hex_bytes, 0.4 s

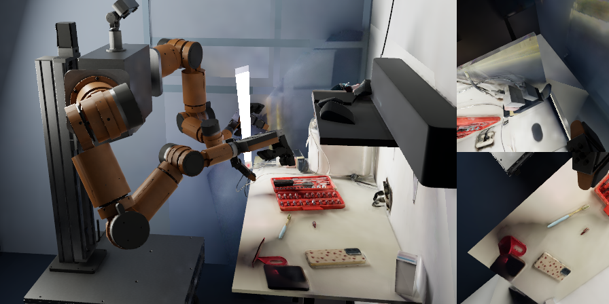R 122 655 1599, 23 97 3, -97 23 -3, 100, tips -94 -62 158, -139 -166 150, -116 -188 147, -38 -91 41, -19 -109 34. L 158 724 2338, 93 36 -12, 1 30 96, 151, tips -94 46 167, -183 207 116, -159 231 111, -37 91 43, -19 109 34. Camera 857, 0 34 94, 100 0 0

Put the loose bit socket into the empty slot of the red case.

done
